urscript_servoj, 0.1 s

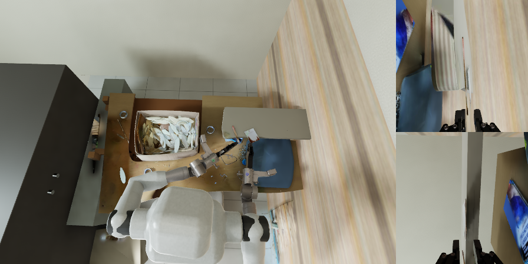R joints -38 11 8 -119 101 -6 8, 401 -319 163, 100 -9 0, 0 0 -100, 19. L joints -31 10 77 -91 -118 -19 6, 406 -236 164, 59 -80 -8, 0 -10 99, 17. Camera 63 -46 1204, 36 2 -93, 4 -100 -1
servoj([-0.6678, 0.1962, 0.1415, -2.0762, 1.7641, -0.1039, 0.1343]) # right
rq_move(186) # right
servoj([-0.5488, 0.1725, 1.3366, -1.5851, -2.0596, -0.3294, 0.1083]) # left
rq_move(195) # left

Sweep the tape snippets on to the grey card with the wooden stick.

servoj([-0.6393, 0.2074, 0.1512, -2.0609, 1.7762, -0.0966, 0.1174]) # right
rq_move(210) # right
servoj([-0.5542, 0.1518, 1.3247, -1.5531, -2.0723, -0.3213, 0.0994]) # left
rq_move(199) # left
